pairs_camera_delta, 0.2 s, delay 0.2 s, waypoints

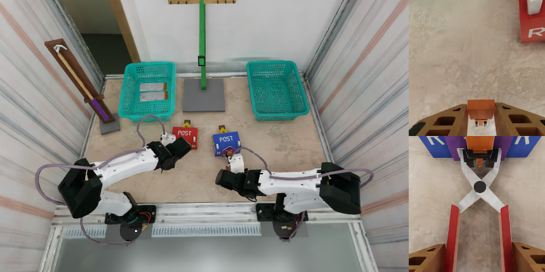R 124 164 956, -9 -10 99, 98 -16 7, 52. L -184 84 952, -28 -4 96, 93 22 28, 19. Camera 950, -1 -49 -87

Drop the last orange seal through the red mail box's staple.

R: position x=+0 y=+0 z=+0 grip=-1 | L: position x=+41 y=-26 z=-7 rotation rx=+21.0 ry=+8.7 rz=-3.5 grip=-6
